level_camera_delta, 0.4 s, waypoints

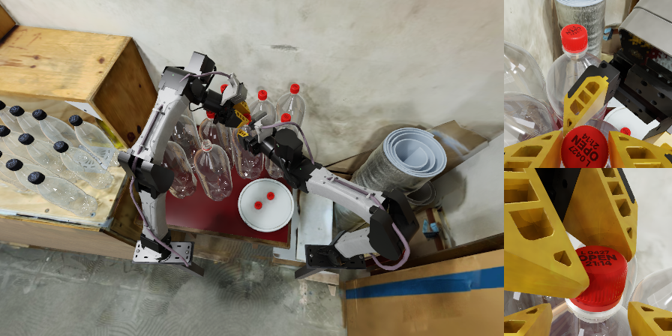R -7 605 486, -63 9 77, 77 -7 64, 49. L -14 564 495, 87 48 -9, -10 -1 -100, 29. Camera 913, 1 87 49, 100 -1 0

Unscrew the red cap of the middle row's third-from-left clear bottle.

R500504499497498498499 L499500494498482503493
